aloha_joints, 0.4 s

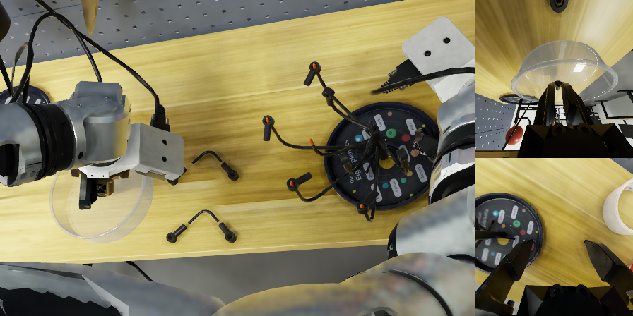R joints -44 -18 17 56 -3 24 29, 331 -160 16, 42 25 -87, 60 -80 6, 82. L joints -62 31 -96 41 -6 53 -49, 240 237 26, -10 46 -88, -98 -20 1, 10. Camera -15 -215 697, 37 37 -85, 15 -93 -33
[-1.078, 0.536, -1.669, 0.721, -0.100, 0.916, -0.863, 0.12, -0.770, -0.319, 0.290, 0.970, -0.057, 0.413, 0.505, 1.00]

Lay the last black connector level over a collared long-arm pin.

[-1.167, 0.678, -1.688, 0.407, -0.109, 1.077, -0.911, 0.05, -0.770, -0.318, 0.291, 0.969, -0.061, 0.434, 0.492, 1.00]
